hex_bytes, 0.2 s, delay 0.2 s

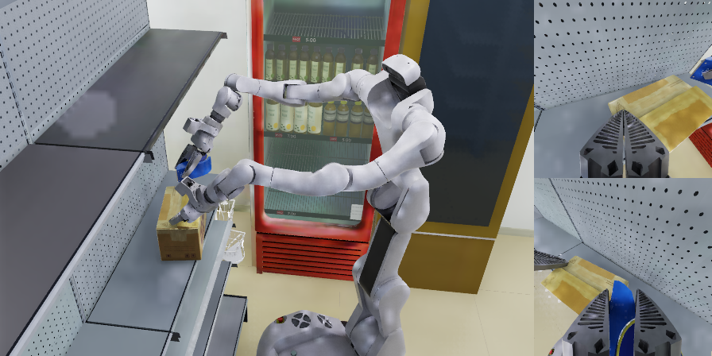R -331 1096 1653, -56 76 -34, -50 2 86, 60. L -333 1143 1399, -63 71 31, 44 0 90, 0. Base. Camera 1315, 0 56 83, 100 0 0

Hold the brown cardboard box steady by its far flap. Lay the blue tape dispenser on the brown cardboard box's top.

86B71F8588B07F0715D72800800800800800800FFF800800800
